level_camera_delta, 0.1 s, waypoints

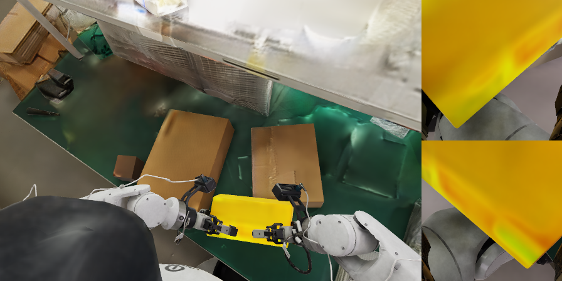R -29 807 85, -64 76 12, 77 64 8, 120. L -163 809 107, 64 76 -10, 70 -63 -34, 120. Camera 1008, -22 88 42, 97 24 0

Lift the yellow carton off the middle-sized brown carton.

R512524468499506500500 L523521465499501498500
